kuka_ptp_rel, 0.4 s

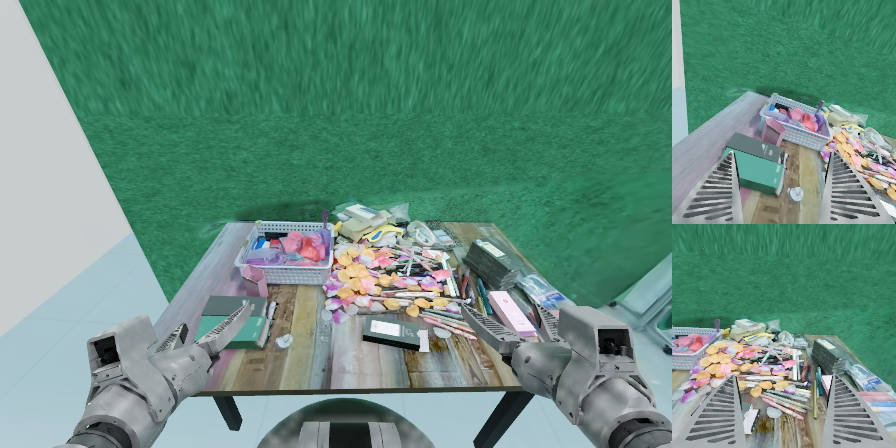R joints -143 4 10 -167 4 -24 6, 216 -270 236, 94 -2 -35, -1 -100 4, 119. L joints 142 -16 -9 -167 -17 31 -11, 207 256 214, 92 -1 -39, 12 -95 30, 119. Base. Camera -117 25 638, 84 1 -54, 1 -100 0

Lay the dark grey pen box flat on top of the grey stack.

SET_base({forward 18.6, left 7.0, turn_left 0.14})
